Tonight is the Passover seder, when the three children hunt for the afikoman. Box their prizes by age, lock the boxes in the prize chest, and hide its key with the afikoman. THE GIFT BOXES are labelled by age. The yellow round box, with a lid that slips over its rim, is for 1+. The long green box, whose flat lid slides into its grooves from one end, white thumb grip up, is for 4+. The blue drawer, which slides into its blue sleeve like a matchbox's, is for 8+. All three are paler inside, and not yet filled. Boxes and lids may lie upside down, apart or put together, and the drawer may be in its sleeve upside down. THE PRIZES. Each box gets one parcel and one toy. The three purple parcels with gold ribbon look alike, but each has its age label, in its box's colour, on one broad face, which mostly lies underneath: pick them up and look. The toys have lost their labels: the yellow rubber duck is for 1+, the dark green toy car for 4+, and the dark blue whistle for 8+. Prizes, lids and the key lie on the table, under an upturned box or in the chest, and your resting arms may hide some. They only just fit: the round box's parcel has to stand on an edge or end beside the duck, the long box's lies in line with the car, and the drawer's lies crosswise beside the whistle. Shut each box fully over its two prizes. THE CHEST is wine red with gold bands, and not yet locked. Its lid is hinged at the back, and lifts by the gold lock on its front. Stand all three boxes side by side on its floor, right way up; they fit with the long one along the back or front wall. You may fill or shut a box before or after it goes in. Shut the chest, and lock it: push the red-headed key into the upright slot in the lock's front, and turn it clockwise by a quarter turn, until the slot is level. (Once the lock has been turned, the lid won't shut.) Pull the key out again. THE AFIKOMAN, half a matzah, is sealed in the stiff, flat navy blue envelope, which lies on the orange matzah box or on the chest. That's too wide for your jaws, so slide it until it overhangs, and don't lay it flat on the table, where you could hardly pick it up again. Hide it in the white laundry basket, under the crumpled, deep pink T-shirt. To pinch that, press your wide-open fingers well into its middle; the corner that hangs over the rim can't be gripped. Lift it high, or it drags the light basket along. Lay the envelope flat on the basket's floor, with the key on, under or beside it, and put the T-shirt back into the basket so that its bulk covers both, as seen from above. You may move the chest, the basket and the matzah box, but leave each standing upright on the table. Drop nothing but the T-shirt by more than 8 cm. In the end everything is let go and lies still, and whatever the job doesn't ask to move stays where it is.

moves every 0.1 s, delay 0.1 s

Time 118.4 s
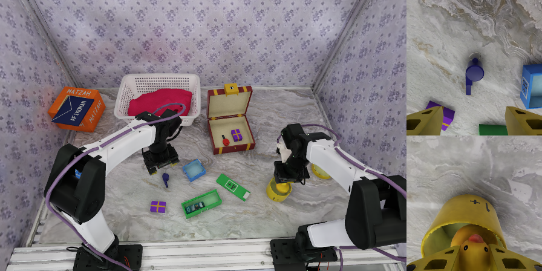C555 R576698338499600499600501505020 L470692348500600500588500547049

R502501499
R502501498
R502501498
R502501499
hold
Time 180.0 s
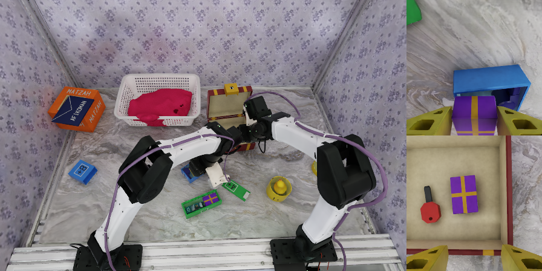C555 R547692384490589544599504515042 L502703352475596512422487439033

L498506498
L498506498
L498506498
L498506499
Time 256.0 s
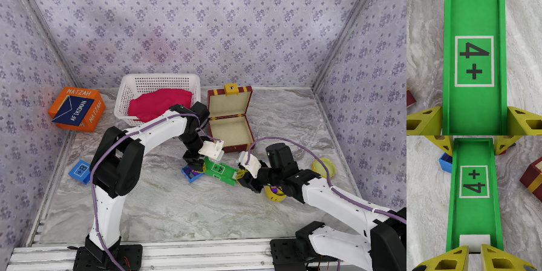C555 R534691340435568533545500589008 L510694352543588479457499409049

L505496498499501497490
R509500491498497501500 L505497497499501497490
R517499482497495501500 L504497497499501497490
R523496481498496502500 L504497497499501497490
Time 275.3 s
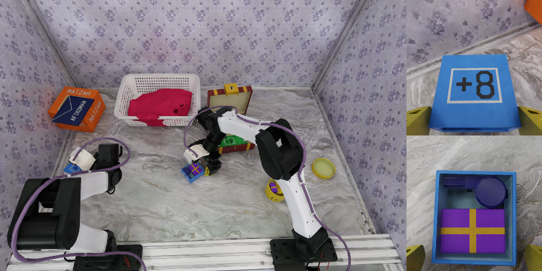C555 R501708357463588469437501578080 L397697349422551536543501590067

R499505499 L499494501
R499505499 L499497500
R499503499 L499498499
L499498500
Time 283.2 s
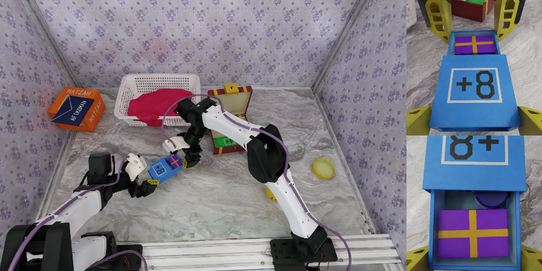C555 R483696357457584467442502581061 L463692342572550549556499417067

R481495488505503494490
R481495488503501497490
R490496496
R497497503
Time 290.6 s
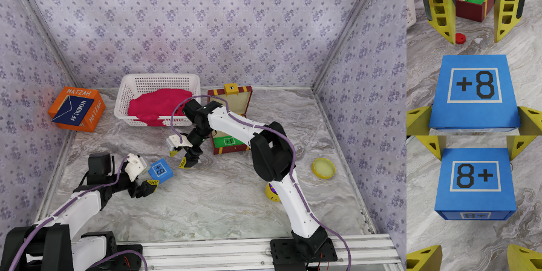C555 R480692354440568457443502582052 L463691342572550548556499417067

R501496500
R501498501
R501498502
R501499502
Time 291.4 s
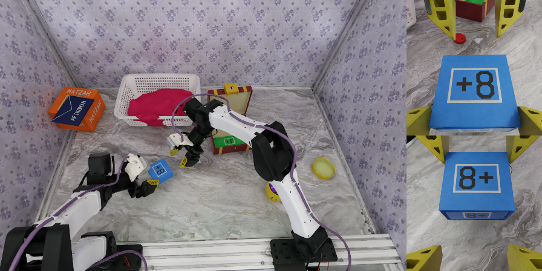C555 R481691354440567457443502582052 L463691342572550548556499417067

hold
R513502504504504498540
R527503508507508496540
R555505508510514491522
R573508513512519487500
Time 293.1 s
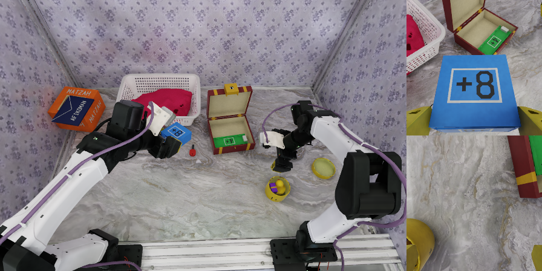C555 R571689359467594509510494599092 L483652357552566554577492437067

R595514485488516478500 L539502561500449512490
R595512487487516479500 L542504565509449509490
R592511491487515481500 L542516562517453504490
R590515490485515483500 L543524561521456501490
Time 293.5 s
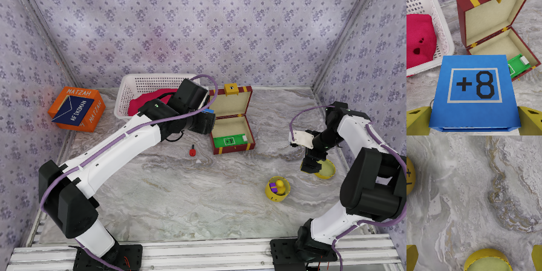C555 R596689359483598511528494596092 L501650372527573563594496465067

R571516490485512487500 L537541554523462499490
R554515492487509490500 L535548551525467496490
R530515492489504493500 L526558541524473496490
R516515491490502496500 L523562536523477496490
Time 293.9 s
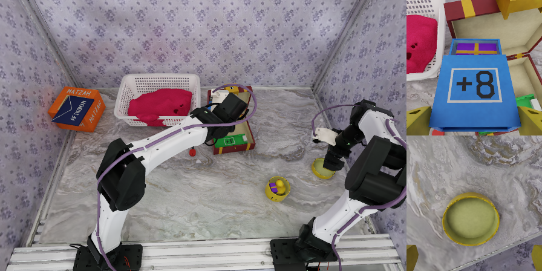C555 R621689360497600508544494590092 L519668387502565576600500497067

R509515490490500497500 L516555528520481497490
R508515491490500498500 L510550521516484499490
R508515492491500497500 L501539513512488502490
R508516492491500497500 L496529509510491503490
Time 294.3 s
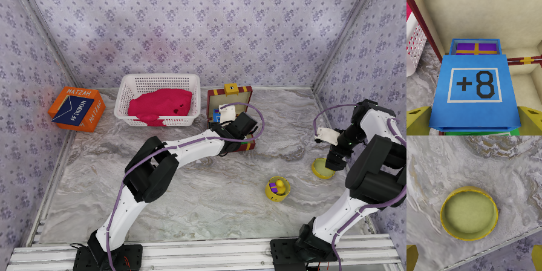C555 R622689360498600506544495589092 L525687393495557582600498508067

R506514492492500498500 L494516507510492503490
R504509494495500498500 L493511505509493503490
R502504496 L490513503507493505490
R501501498 L489515501506493506490
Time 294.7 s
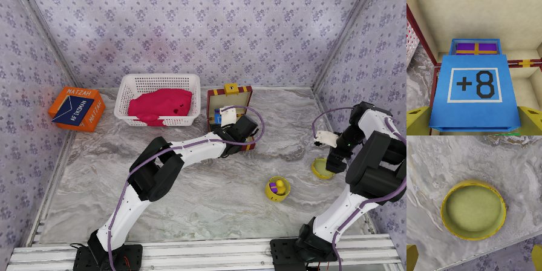C555 R624693358501600500544500590092 L527689395495554584599494509067

L488516501505493507490
L488516501505493507490
R498501499 L489515500505493507490
R498501499 L490509500504494505490
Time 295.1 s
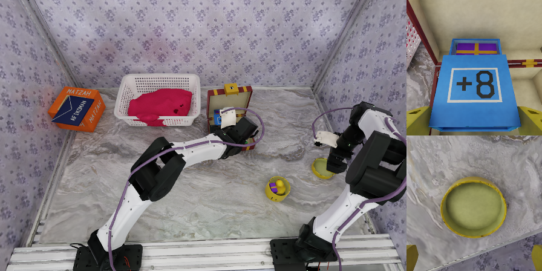C555 R624693358502600499544500590092 L526692395493553585599496511067

L492500501504496503490
L492498502502497502490
L494499502501498502490
L497498502
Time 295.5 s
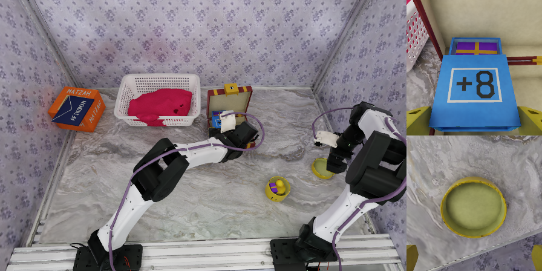C555 R624693358502600499544500590092 L525693395488550586599499514067

L498499501
L498499501
hold
hold
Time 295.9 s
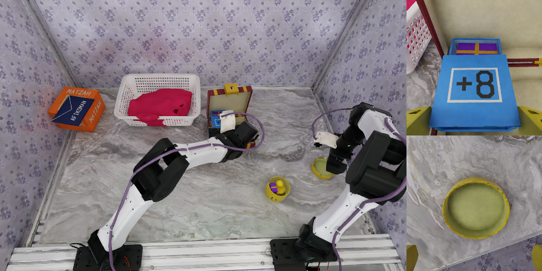C555 R624693358501600498544501590092 L525693395487549586599499515067

R500499501 L501503500
R500498501 L501506501500499500490
R500499501 L501509501
R500498501 L501512501
R500498501 L502513501
R500498501 L502516501
R500499501 L500517499
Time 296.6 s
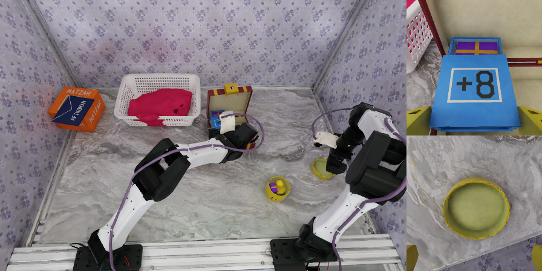C555 R624693358501600498544501590092 L524694395486548587599499516067

R500499501 L497518497
L497518496497501501490
L498518495496501501490
L499518494495502502490
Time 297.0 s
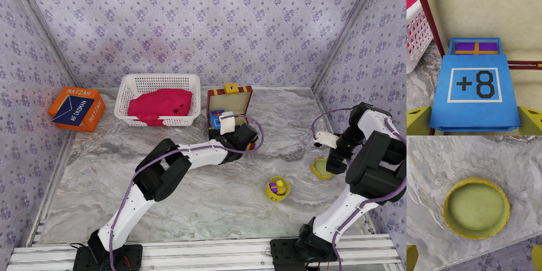C555 R624693358501600498544501590092 L524695396486546588598497517067

L498518495495502502490
L498518495495502502490
L498518495495502502490
L499517494495502502490
L498517495495502502490
L498516495495502502490
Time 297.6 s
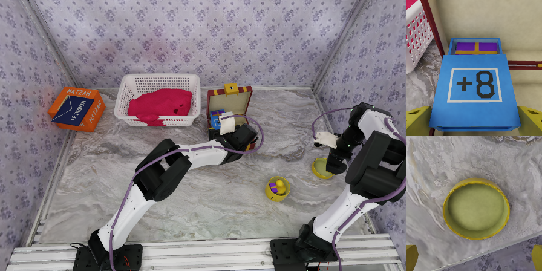C555 R624693358501600498544501590092 L524695396486545588598497518067

L499516495495502502490
L499515495495502502490
L499514495495502502490
L499514495495502502490
L499514495495502502490
L499514495495502502490
L499514495495502502490
L499514496495502502490
L499513496495502502490
L499513495495502502490
L499513496495502502490
L499513496495502502490
L499513496495501502490
L498505496496501502490
L498497497497501502490
L498490498497500502490
L498483498
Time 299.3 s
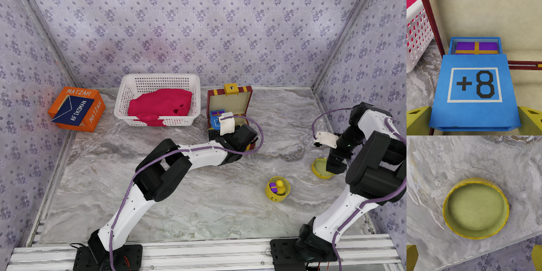C555 R624693358501600499544501590092 L524695396486545588598496518067

L500480497496501502490
L502478498495502502490
L502484499497501500490
L503491500
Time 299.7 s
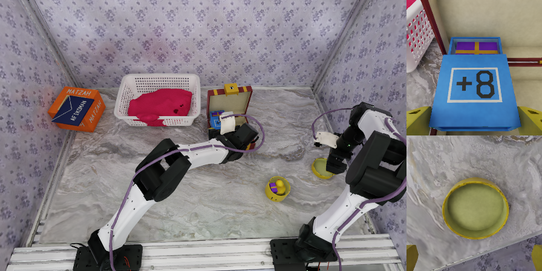C555 R624693358501600499544500590092 L524695395485548586598500518067

L503491501
L503491501
L503491501
L503491501
L503491501
L503491501
L503491501
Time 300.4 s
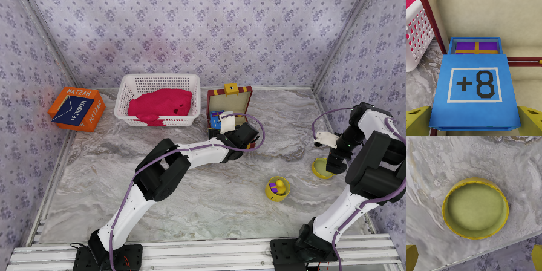C555 R624693358501600499544500590092 L524694395485549586598500518067

L503492501
L503492501
L503493501
L502493501
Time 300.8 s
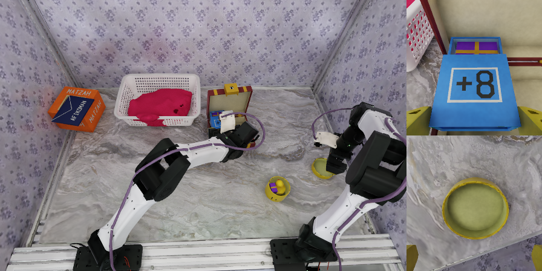C555 R624693358501600499544500590092 L524694395485550585598500518067

L502493501
L502493501
L502493501
L501493501
L501493502
L501494502
L501494501
L502494501
L501494501
L501494502
L502498501
L503501501
L502505501501501498490
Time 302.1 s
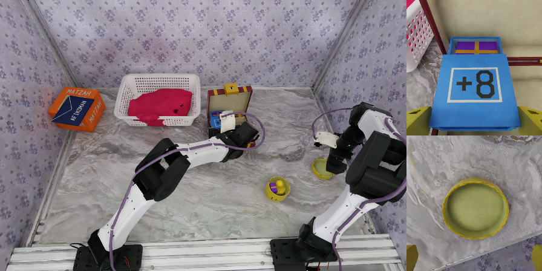C555 R624693358501600499544500590092 L524694395485550585599501517067

L502509501
L502513501
L502516500
L500518498499501499490
L497519497
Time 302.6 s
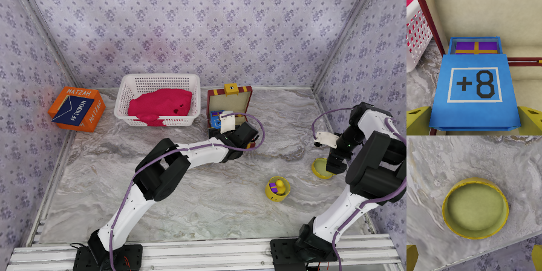C555 R624693358501600499544500590092 L524694395486549586599500517067

L497519496
L497518496
L498518496
L498518496
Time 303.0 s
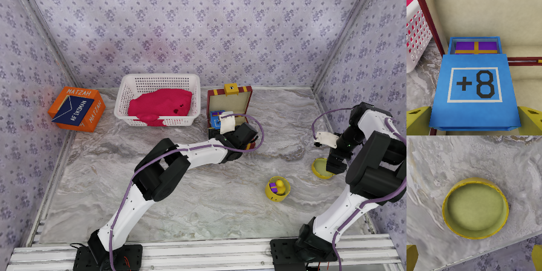C555 R624693358501600499544500590092 L524695395486548587599500516067

L498518496
L498518496
L498517497
L499516497
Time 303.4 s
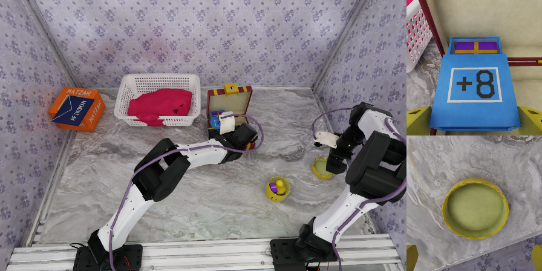C555 R624693358501600499544500590092 L524695395487548587599499516067

L499517497497500501490
L499517496497500501490
L499516497497500501490
L498516497
L498516498
L498516497
L499516497497500501490
L499516497497500501490
L498516497497500501490
L498508498
L498500498
L498492498498500502490
L498485497
L500482498
L501479499497500501490
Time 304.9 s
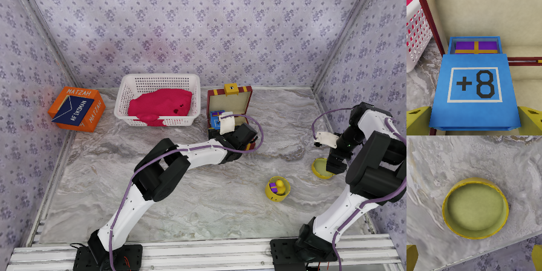C555 R624693358501600499544500590092 L524695395487548587599499516067

L501486500
L501493501
L501494501
L501494501
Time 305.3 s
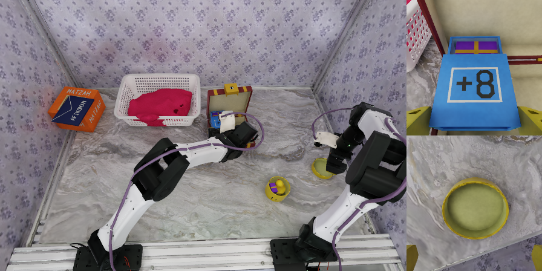C555 R624693358501600499544500590092 L524694395487551585599500515067

L501493501
L501493501
L501493501
L501493502
L500494502
L500494502
L500495502
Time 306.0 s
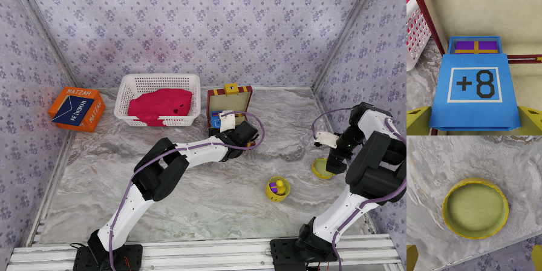C555 R624693358501600499544500590092 L524694395487552585599500515067

L500495502
L500495502
L500495502
L500496502
L500496502
L500496502
L500496502
L500496502
L500497502
L500497502
L500497502
L500497502
L500497502
L500497501
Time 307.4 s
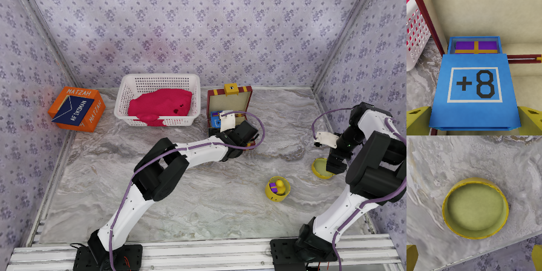C555 R624693358501600499544500590092 L525694395487552584599500515067

L499497501
L500501502502499499490
L501505502
L501509502
L500514502
L498516499
L495518497
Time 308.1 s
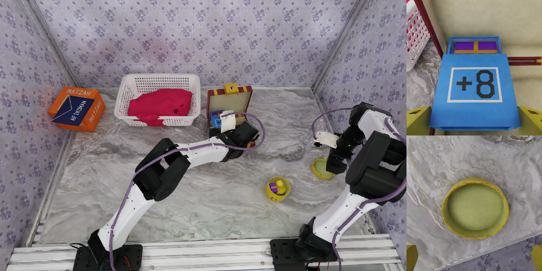C555 R624693358501600499544500590092 L525694396486550586599499516067

L494518496
L494517496497501501490
L494517496496501501490
L494516495495501501490
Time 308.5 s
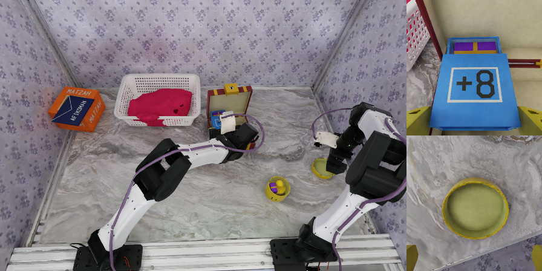C555 R624693358501600499544500590092 L525695396486548587599497517067

L495516495495501501490
L495516495495501501490
L495516495495501501490
L496516494495502502490
L496514494495502502490
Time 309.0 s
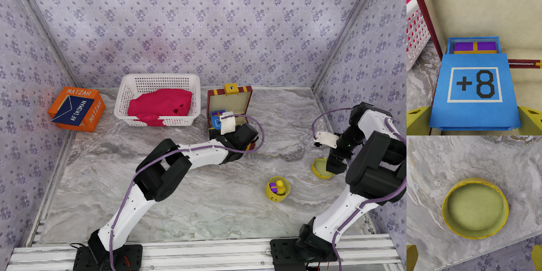C555 R624693358501600499544500590092 L525695396486546588598496517067

L496514495494502502490
L496513495494502503490
L496513495494502503490
L496513495493502503490
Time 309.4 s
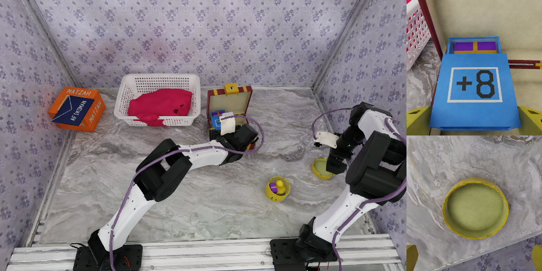C555 R624693358501600499544500590092 L525695396486546588598496517067

L496513495494502503490
L496513495494502503490
L497513495494502503490
L497512495494502502490
L497512495494502502490
L497512495494502502490
L497512495494502502490
L497512495494502502490
L497511495494502502490
L497511495494502502490
L497511495494502502490
L497511495494502502490
L497511496494502502490
L497511496495502502490
L497511496495501502490
L497510496495501502490
L497511496495501502490
L497511496495501502490
L497510496495501502490
L497502497496501502490
L497494498497500502490
L497487498498500502490
L497481498
L499478499497501502490
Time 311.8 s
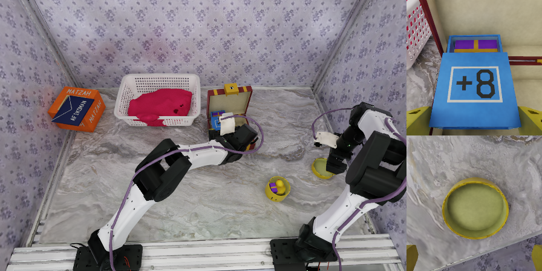C555 R624693358501600499544500590092 L525696395487548587599497516067

L502475499496501501490
L503482501
L503489502
L504490502
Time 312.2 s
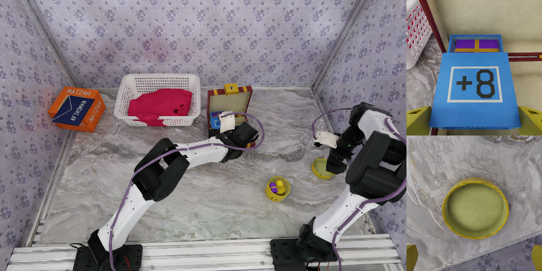C555 R624693358501600499544500590092 L524695394486552584599500516067

L504490502
L504490502
L504490502
L504490502
L504489502
L504490502
L503490502503500499490
L503491502503500498490
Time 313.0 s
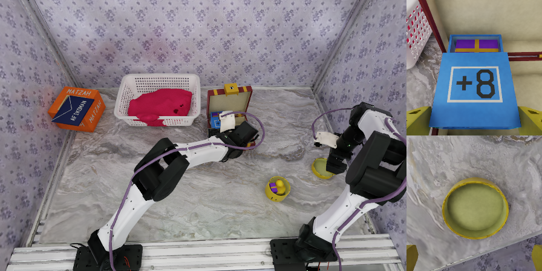C555 R624693358501600499544500590092 L524695394486553584599501516067

L503491503503499498490
L503491503503499498490
L503491503503499498490
L503492503503499498490
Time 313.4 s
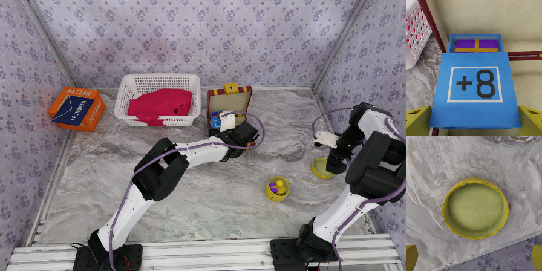C555 R624693358501600499544500590092 L524695394486553584599501515067

L502492504504499498490
L502493503503499498490
L501493503503499498490
L501493503503499498490
L501493503503499498490
L502493503503499498490
L501493503503499498490
L501494503503499498490
L501494503503499498490
L501494503503499499490
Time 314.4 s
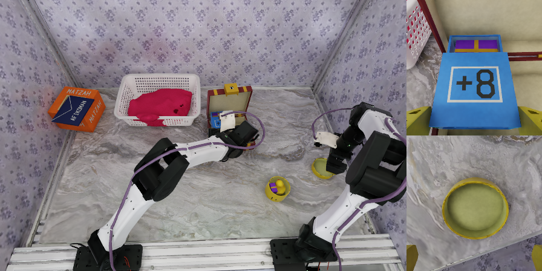C555 R624693358501600499544500590092 L524694394487553584599500515067

L500495502
L500496502
L499496502
L499497501
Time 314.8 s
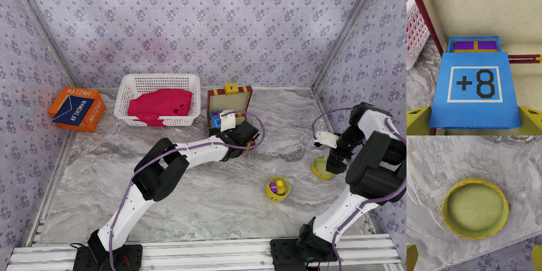C555 R624693358501600499544500590092 L525694395487552584599499515067

L498497501
L498497501
L498498501
L499498500
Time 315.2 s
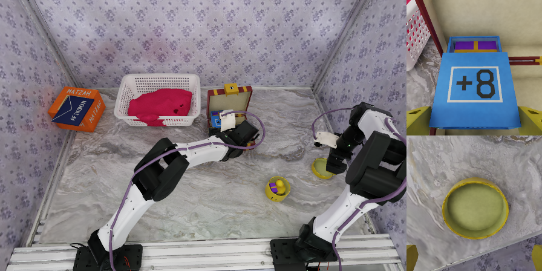C555 R624693358501600499544500590092 L525693395487552585599499516067

hold
hold
hold
hold
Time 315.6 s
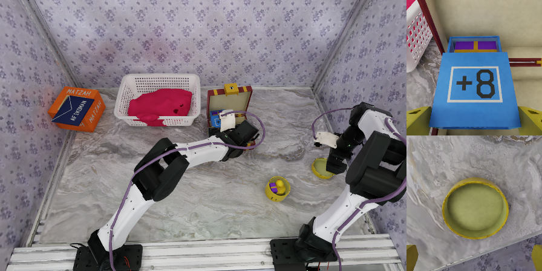C555 R624693358501600499544500590092 L524693395486551585599499516067

L500505500498501499490
L501510500497500499490
L501514500497500499490
L503518500496501499490
L500522498496501499490
L498524496496501500490
L498523496496501499490
L498523496495501500490
L498522496495501500490
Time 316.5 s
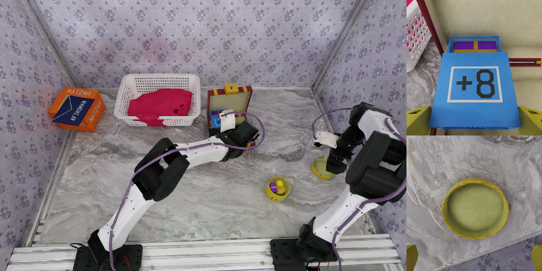C555 R624693358501600499544500590092 L525694395486551585599499516067

L499520496495501500490
L499520496495501500490
L498520496495501500490
L498520496496501500490
L498518496496500500490
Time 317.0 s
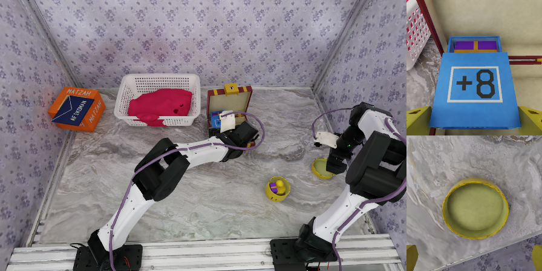C555 R624693358501600499544500590092 L525694395487551585599499516067

L498516497496500500490
L498515497496501501490
L498515497496501502490
L498515497496501502490
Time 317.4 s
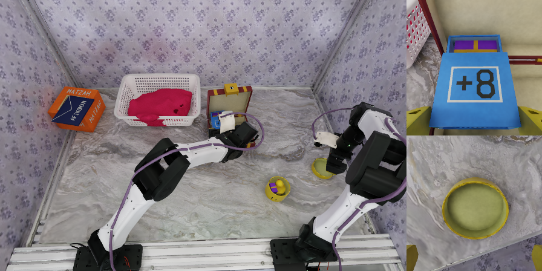C555 R624693358501600499544500590092 L525695395487551585599497517067

L498515497496501502490
L497514497496501502490
L497514497496501502490
L498514497496501502490
L498514497496501502490
L498513497496501502490
L498513497496501502490
L497513497496501502490
L497514497496501502490
L497514497496501502490
L497513496496501502490
L497510496494501503490
L496506495492501504490
L496501496492500503490
